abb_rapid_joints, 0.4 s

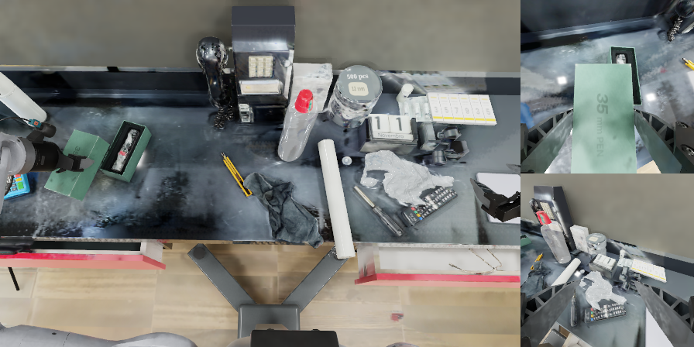R joints 4 29 18 -115 76 49 37, 357 -407 264, 78 30 -55, 37 -93 1, 82. L joints -61 -25 84 -69 -79 41 -52, 444 496 106, 35 -23 -91, -31 -94 12, 74. Camera 114 43 899, 35 0 -94, 1 -100 0
T_ROB_R: MoveAbsJ [4.0,29.1,17.5,-114.9,76.0,48.9,37.3], vmax, fine, tool0;
T_ROB_R: g_MoveTo 82.1;
T_ROB_L: MoveAbsJ [-61.2,-25.4,83.8,-68.5,-79.3,41.1,-52.3], vmax, fine, tool0;
T_ROB_L: g_MoveTo 73.5;

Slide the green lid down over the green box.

T_ROB_L: MoveAbsJ [-61.9,-26.0,85.2,-68.5,-82.0,41.1,-50.8], vmax, fine, tool0;
T_ROB_L: g_MoveTo 59.2;
